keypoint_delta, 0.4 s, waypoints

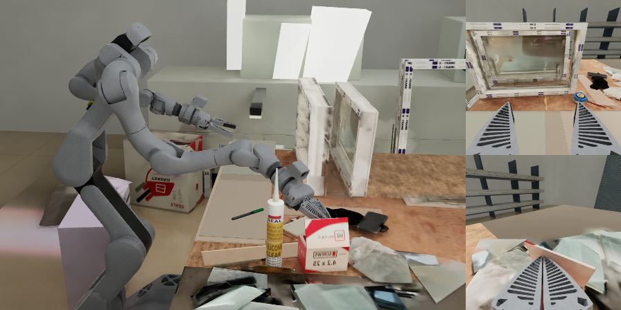R 287 698 1306, 58 37 -73, -78 0 -62, 0. L -2 633 2035, 93 35 -9, -10 1 -99, 119. Camera 840, 0 34 94, 100 0 0

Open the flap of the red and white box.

R516497466501501501501501501
